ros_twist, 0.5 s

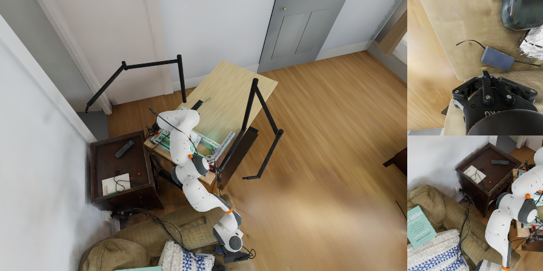R 327 603 52, -9 -9 -99, 68 -73 1, 0. Camera 583 586 1640, -46 -31 -83, -57 83 0

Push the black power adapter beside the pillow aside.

twist: {linear: {x: 0.002, y: -0.003, z: -0.029}, angular: {x: 0.00, y: 0.00, z: 0.00}}
gripper: {position: 0.000}
